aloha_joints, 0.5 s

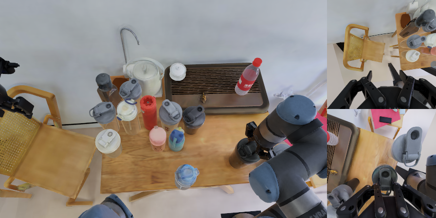R joints -66 -55 -130 -85 90 95, 281 -323 208, 0 0 -100, -95 -31 0, 34. L joints -51 -78 -96 -96 90 47, 397 447 354, 0 1 -100, -14 -99 -1, 87. Camera 63 13 997, 45 -3 -89, -7 -100 0
[-0.892, -1.361, -1.671, -1.676, 1.573, 0.813, 0.99, -1.159, -0.962, -2.272, -1.476, 1.573, 1.657, 0.39]

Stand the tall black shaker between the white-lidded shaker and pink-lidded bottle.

[-0.892, -1.361, -1.671, -1.676, 1.573, 0.813, 1.00, -0.967, -1.088, -2.033, -1.587, 1.573, 1.762, 0.00]
